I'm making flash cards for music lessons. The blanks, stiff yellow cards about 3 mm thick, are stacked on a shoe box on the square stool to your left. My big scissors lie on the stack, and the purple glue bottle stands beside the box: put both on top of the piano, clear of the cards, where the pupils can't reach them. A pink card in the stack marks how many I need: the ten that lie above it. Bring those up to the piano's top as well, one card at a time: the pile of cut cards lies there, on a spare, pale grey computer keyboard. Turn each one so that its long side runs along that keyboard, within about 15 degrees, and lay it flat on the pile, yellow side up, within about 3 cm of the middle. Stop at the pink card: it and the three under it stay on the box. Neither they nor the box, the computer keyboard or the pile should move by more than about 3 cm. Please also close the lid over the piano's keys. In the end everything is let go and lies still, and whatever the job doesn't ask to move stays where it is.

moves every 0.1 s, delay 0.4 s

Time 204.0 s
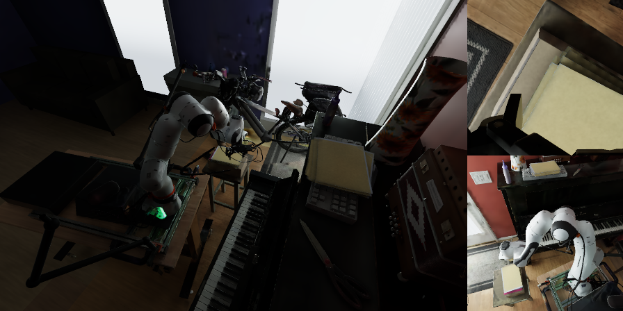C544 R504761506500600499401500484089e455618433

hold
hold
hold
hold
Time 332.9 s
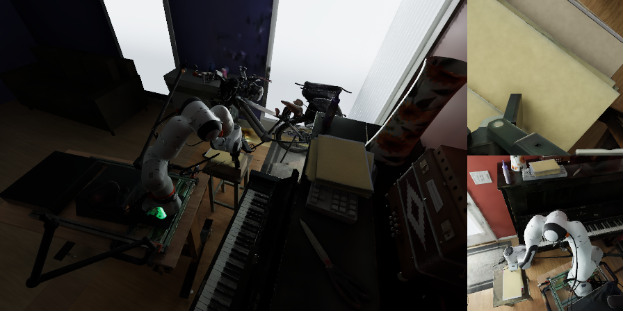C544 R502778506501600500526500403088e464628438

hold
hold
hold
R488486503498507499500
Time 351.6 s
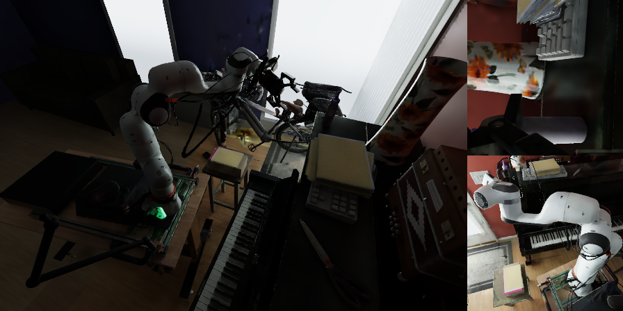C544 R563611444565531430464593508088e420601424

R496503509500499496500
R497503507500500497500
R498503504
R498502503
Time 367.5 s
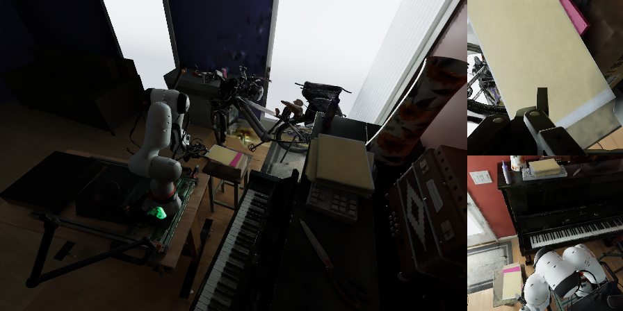C544 R450776536578558521445581481053e417629477

R499505504
R500503502
hold
hold
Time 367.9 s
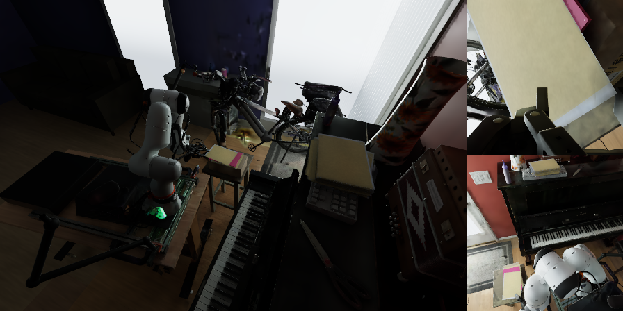C544 R450776537578557523445582482053e417629478

hold
hold
hold
R506498501501500497500
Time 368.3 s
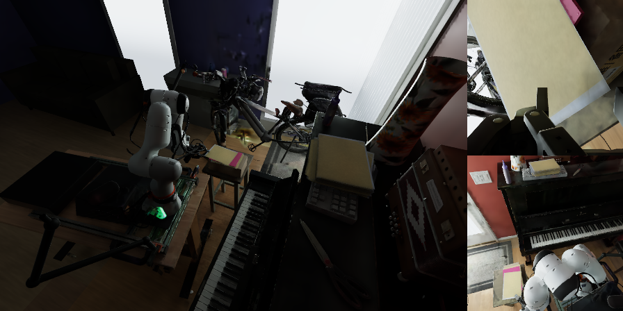C544 R449778538579557524446582483053e416631479

R512497503502500495500
R514497503503500492500
R514498503503501491500
R507496502502500491488
R501494502502500492488
R498489501503500490475
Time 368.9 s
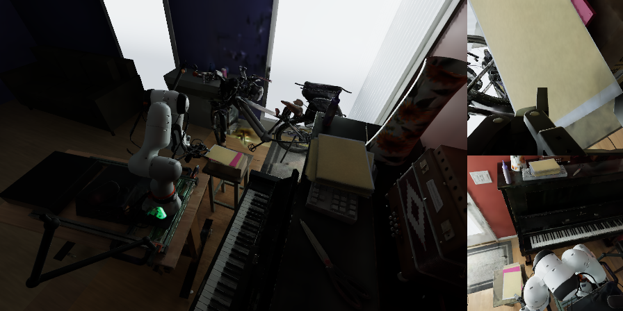C544 R452776539580554525449584484053e416631479

R499484501504500487485
R502481500505500485471
R504480499504501484481
R509479500504501486473
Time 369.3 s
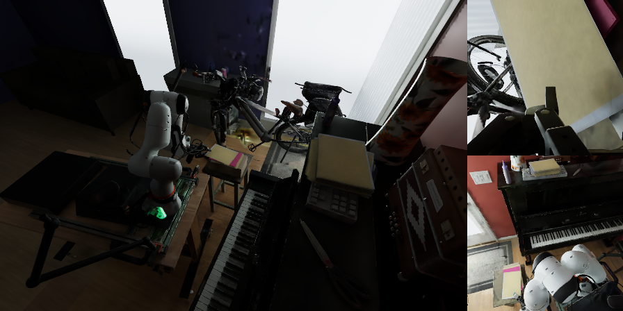C544 R454774539585545526457589486041e414633481

R512478500503502488479
R516471501502502491489
R518465502502502493500
R521455503501502496500
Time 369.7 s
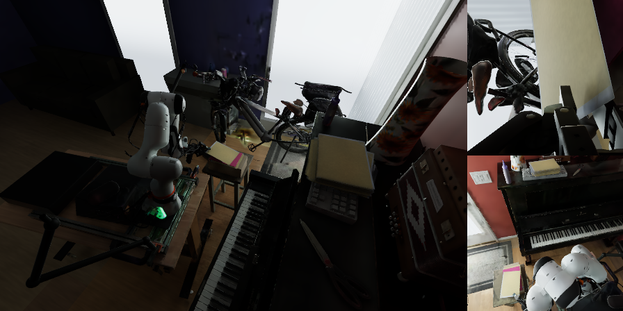C544 R455768540591530530471595491016e410634483

R522447504
R516457501
R510471495496500501496
R504487492496500502496
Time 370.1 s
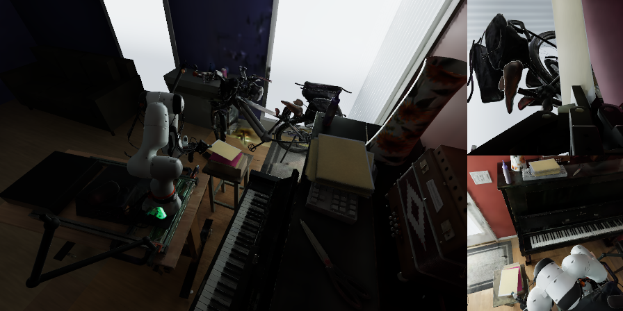C544 R459760542593519530481598495004e409634482

R501497491495499503496
R501501492495499503496
R501502493495499503496
R501499495497500503496
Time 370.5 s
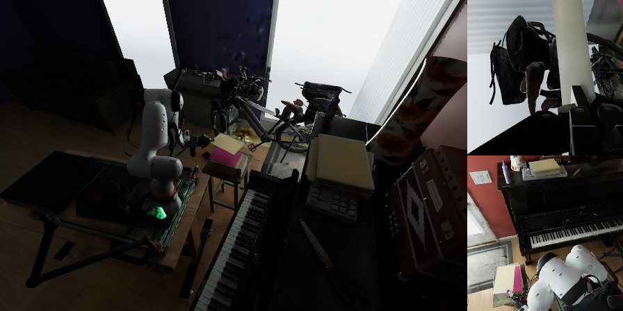C544 R464748545594515529485599499004e410628478

R501498497
R500498499
hold
hold
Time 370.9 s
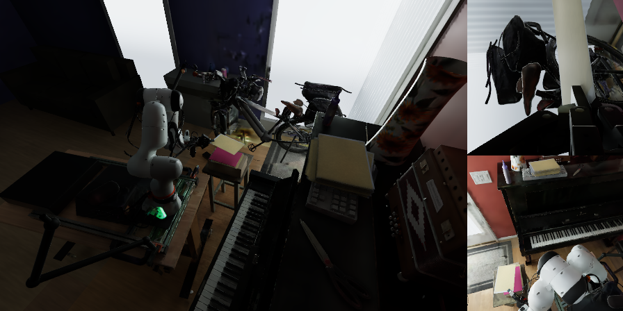C544 R464748543594517529483599496004e410627476

R499502500
hold
hold
hold
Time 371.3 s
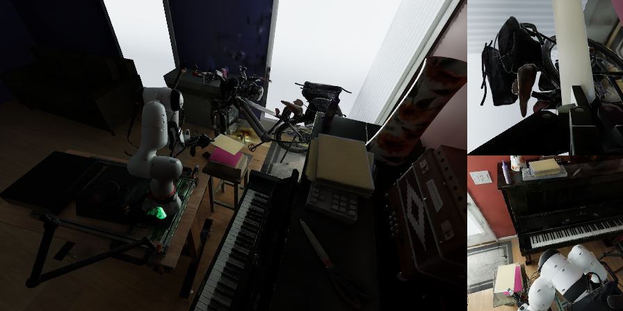C544 R464747542594519529482598495004e411625475

R512486484500505499496
R523471469500510499496
R533456454500514498496
R537444446500517498496
R538439441500517498496
R537438440500518498496
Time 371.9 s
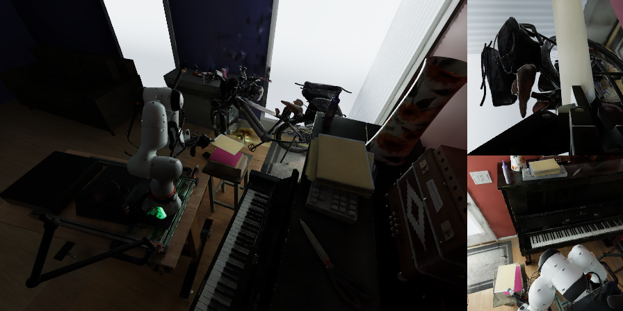C544 R465747541594519528481598495004e411624473

R536439439500517498496
R535441439500517498496
R534442439500517498496
R534443439500518498496
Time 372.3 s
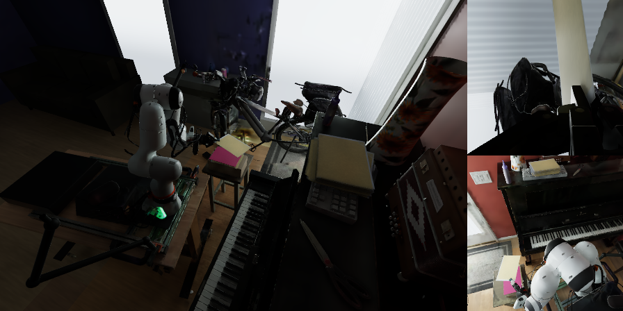C544 R476734528597518513482598497004e414616464

R534443439500518499496
R533442439500518499496
R533442439500518499496
R532443439500518499496
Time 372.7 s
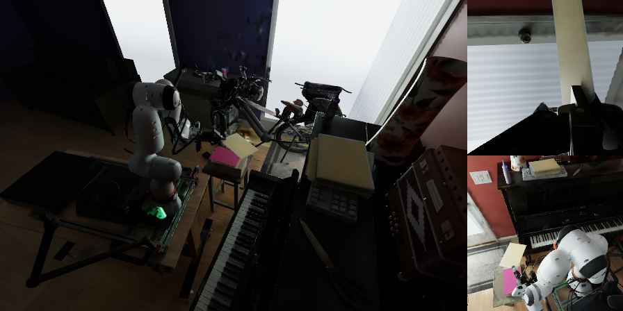C544 R488718512599516497484599500004e414607448

R532443441500519499496
R531443442500519499496
R530441446500519499496
R530439450500520500496
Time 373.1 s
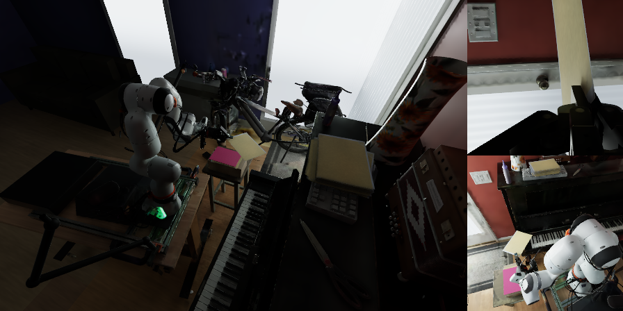C544 R500702496597515481485599503004e413602433

R530436456500520500496
R530434461500521501496
R530433465500521501496
R530433467501522502496
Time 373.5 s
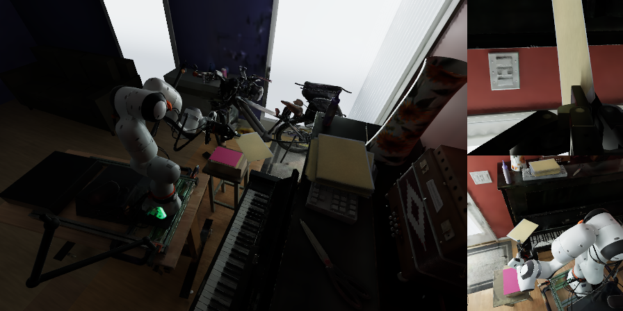C544 R511686480593513464488599505004e410600421

R530434469501522502496
R530435470501522502496
R531436470501522502496
R531438472501523502496
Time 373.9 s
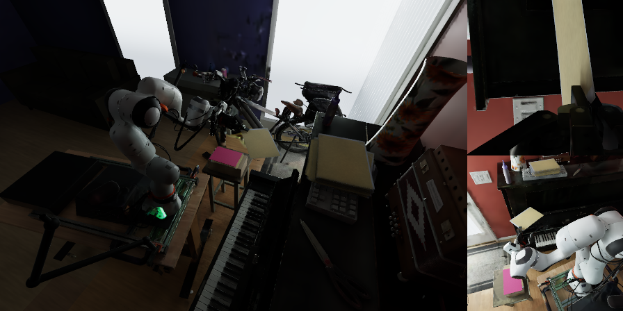C544 R521665468585512448490599506004e408600414

R533439474501523502496
R534440476500523502496
R535441477500523503496
R535442478501524503496
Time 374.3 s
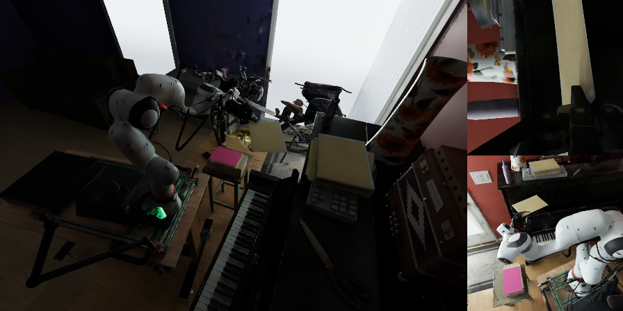C544 R530644457573512433492599509004e408600414

R537445477501523503496
R539447476502522502496
R538460477502518502496
R536471478503514502496
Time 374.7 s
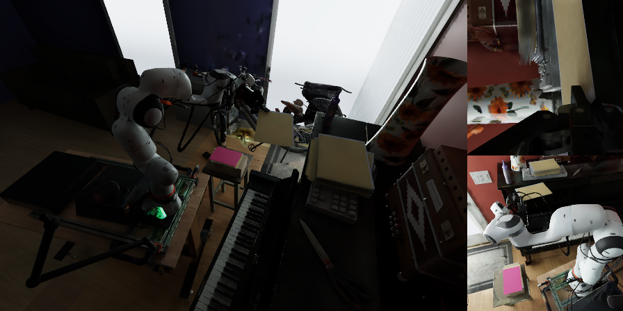C544 R539623446559511420494599510004e413600419

R534480480503511503496
R526488489503508502496
R528493488503505502496
R532497485503502502496
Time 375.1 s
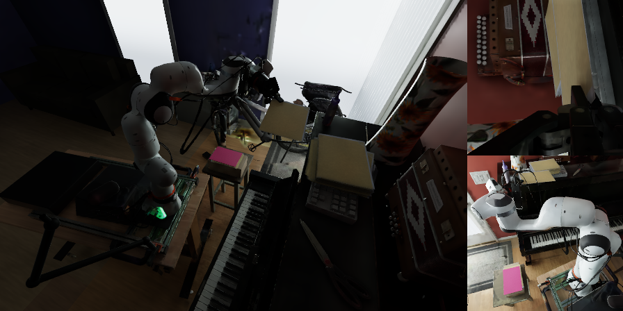C544 R549606435545512411496599511004e421602427

R537499479504501502496
R532500483503500502496
R532501482503500501496
R533502482504499501496
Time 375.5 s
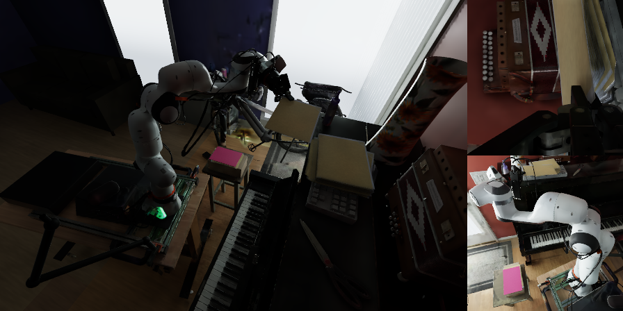C544 R556600427538512409495599512004e428604430

R537503478504498502496
R532503483503499502496
R533503482503499501496
R535503482503498501496
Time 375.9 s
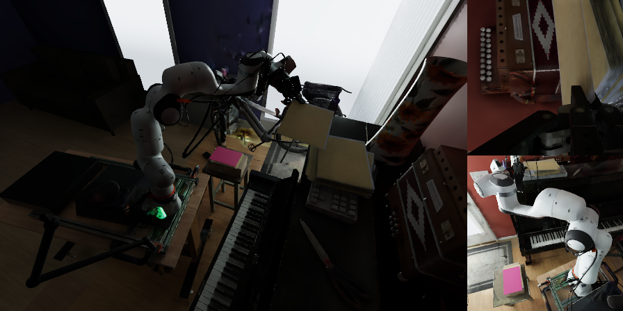C544 R565598418538514409494599513004e431605430

R538503479504498501496
R533502483503498501496
R534502482503498501496
R536502482503498501496
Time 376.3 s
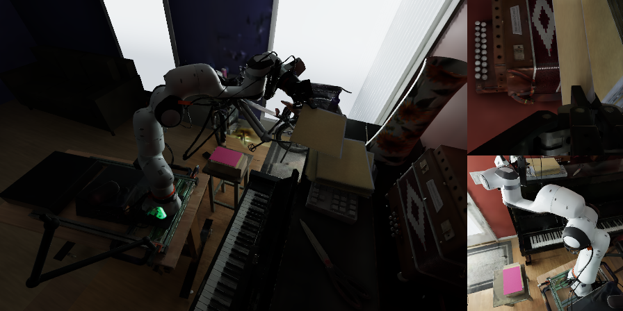C544 R573598409540516410493599514004e434606429

R540502478503498501496
R535502483503499501496
R527510493
R519517504
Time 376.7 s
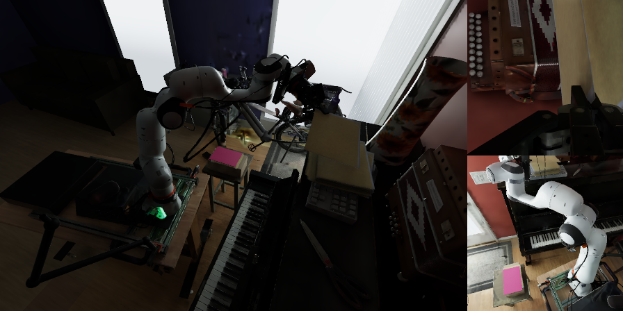C544 R580598400542518411492598516004e438607428

R514524511500499499496
R511527512
R508526510
R505523509
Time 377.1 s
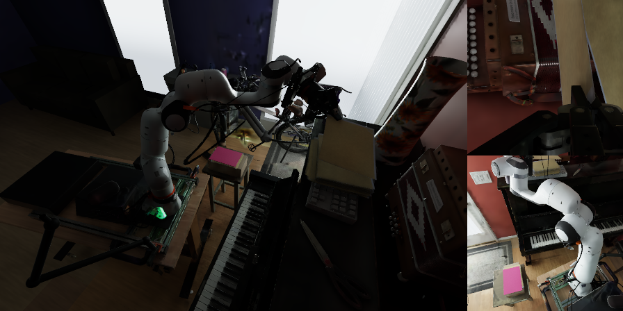C544 R587598392543519412491598517004e443610427

R505515508501498505514
R505508507503497512514
R507506506506495519526
R509506505508494522517
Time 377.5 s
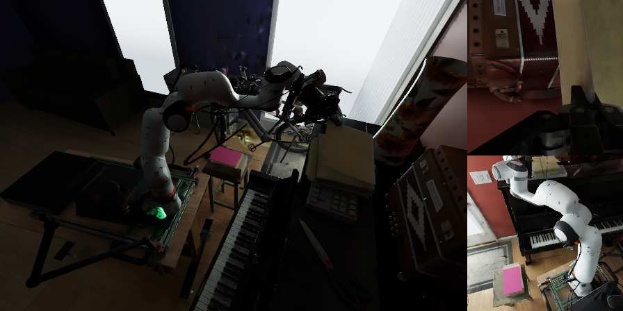C544 R589604392543520412489598517004e444610428

R512506506508493523518
R514508507507493523513
R514509511506493521508
R512510513505495519500
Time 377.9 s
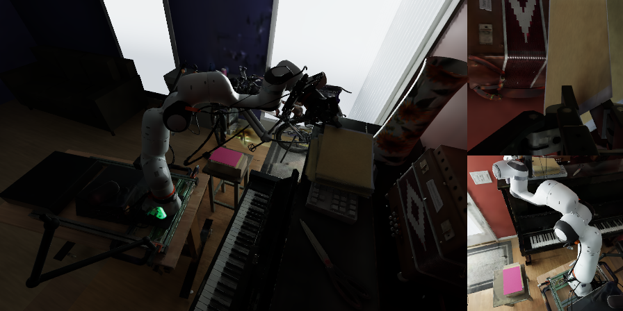C544 R589607392542527414477595519020e445610427

R505509520504497513500
R499509527503499508500
R492506534503500505510
R487504538503501503510
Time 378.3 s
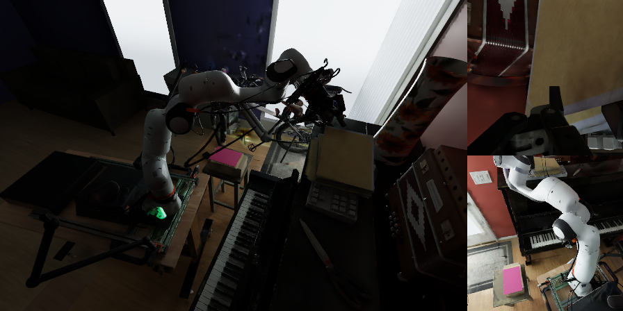C544 R590607391542542419455587521038e448612427

R476501539503500501525
R466498538503498498516
R457497536503498496515
R459500528502498496506
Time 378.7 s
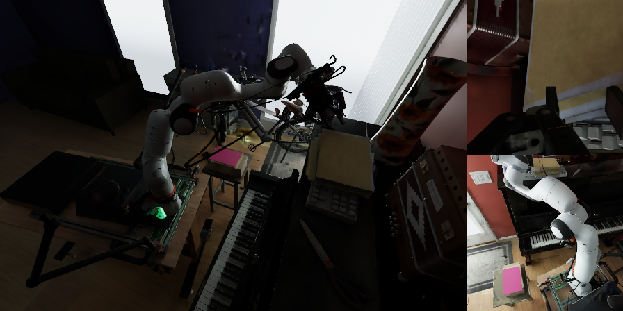C544 R590607395541546421448583521045e449613427

R459508531502498496500
R461515535501497496500
R463520541501496495500
R470519535501497495500
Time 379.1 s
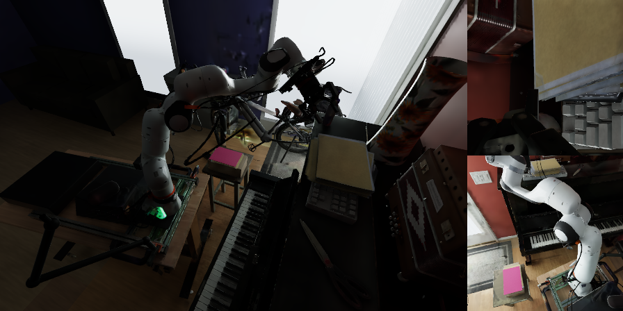C544 R583604404544546423449583521066e443610428

R472519536501496495493
R473520537501496494493
R474521541500495494494
R479519536500496494500
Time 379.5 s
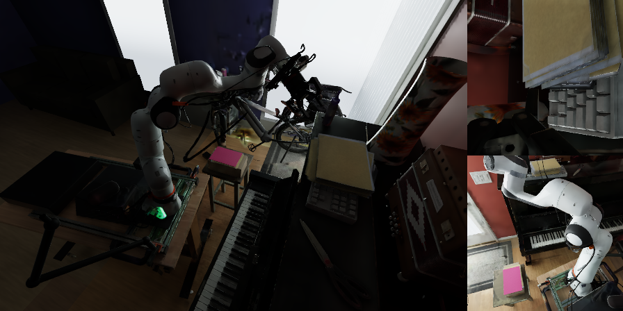C544 R574604413549545425451585519066e432604425

R479519536500495494494
R478519537501495493494
R477520540501495493495
R480517535501495494500
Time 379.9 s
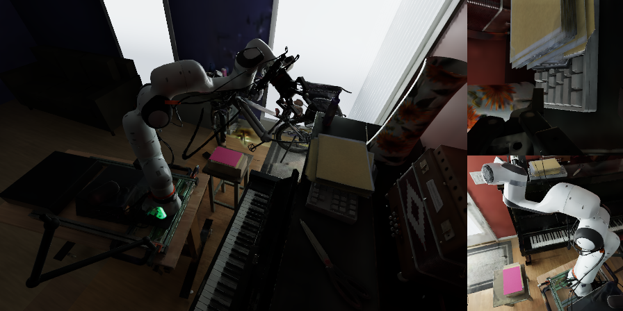C544 R567607424554542428454587516059e424602423

R482516531501496495493
R484514526501497495493
R487513523501497495495
R489512521501498495500
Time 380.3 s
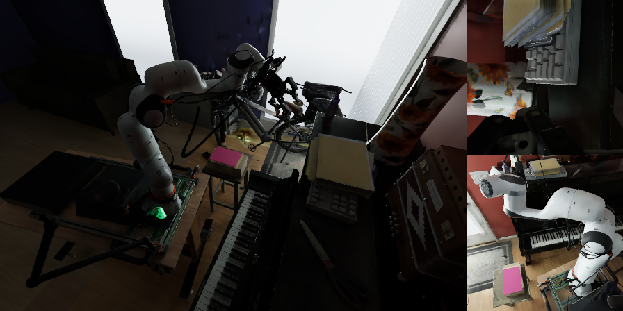C544 R561611434560539430457589513053e418601421

R490511518501498496500
R492509515501498496500
R493508513501499497500
R494508513502499497500
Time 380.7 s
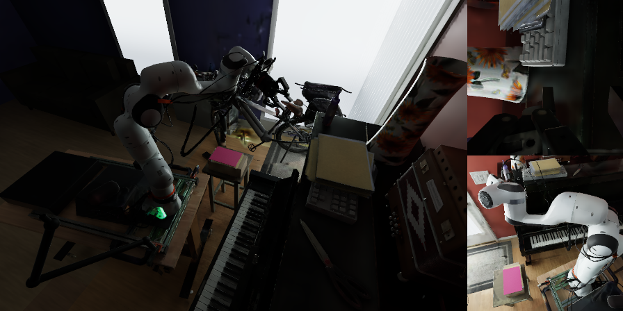C544 R557614442564536433460591511046e414600420

R495508513502499497500
R495507513501499497500
R496507511501499497500
R497506508
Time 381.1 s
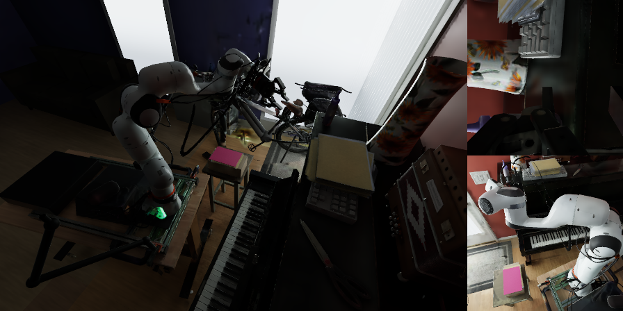C544 R555615445566535434461592510046e413600420

R498505506
R499505505
R499505505
R500504504
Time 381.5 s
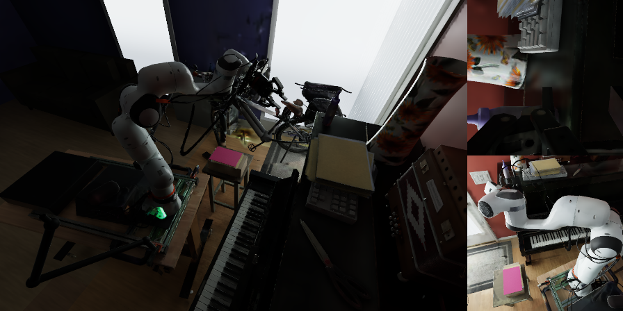C544 R553616448568534435462592509046e412600420

R500503502
hold
hold
hold
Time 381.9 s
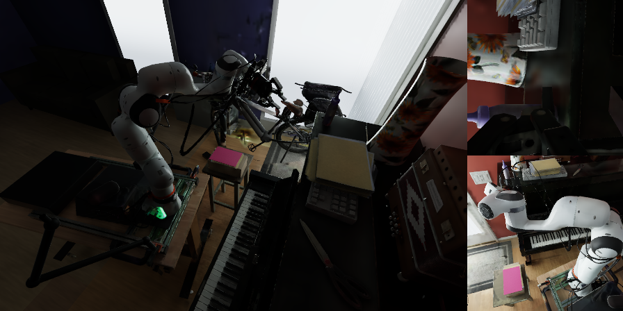C544 R553617449568533435463593509046e412600420

hold
hold
hold
hold
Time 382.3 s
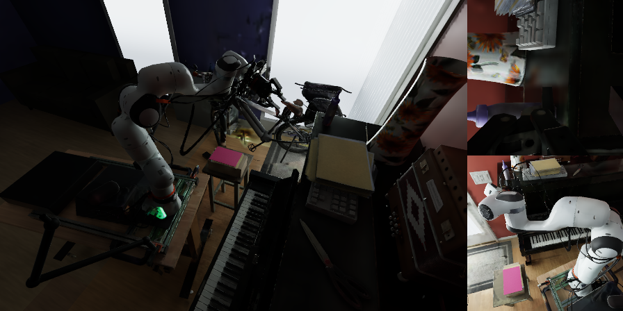C544 R553617449568533435464593510046e412600420

R503503500e502500501
R509513499500498502500e504500502
R518529497501497504500e508501503
R528549494501495507500e513501505
R536568490502494510500e518502507
R540585486504493512500e523503509
R540599481506493514500e526504509
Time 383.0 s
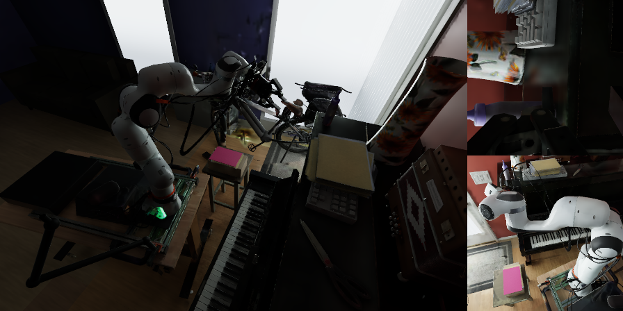C544 R554619449569534436464593510046e412600420

R536607476509493516500e529505507
R530612473511493516500e530506506
R522612470513493516500e530507504
R514608468514494515500e530507502
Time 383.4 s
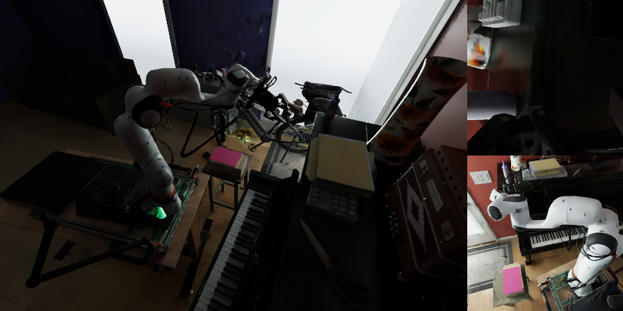C544 R564638446571540442455589508046e416600420

R506602467516495514500e529508500
R500593468516497512500e528508498
R495582470516498511500e526508496
R493570473515499509500e524508495
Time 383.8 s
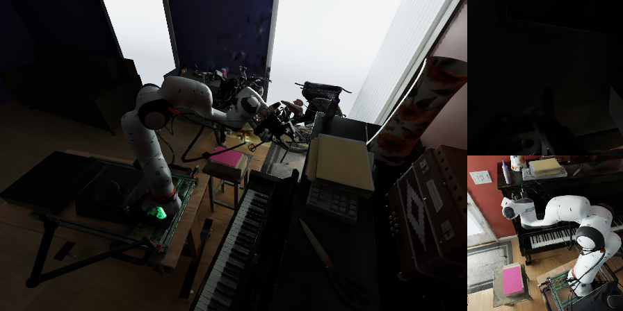C544 R573671438568556453442580512046e424602421

R493557478513499507500e521507495
R494543484510499505500e517506496
R496528490507500504500e512505497
R500515495504500502500e508503498
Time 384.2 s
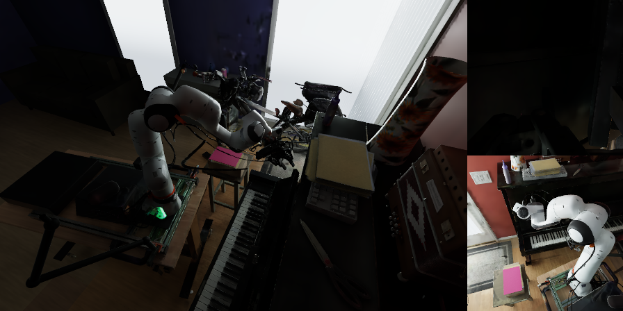C544 R572700428562571467432570522046e432604420

R502507497
R504503498
R504502498
R504502498
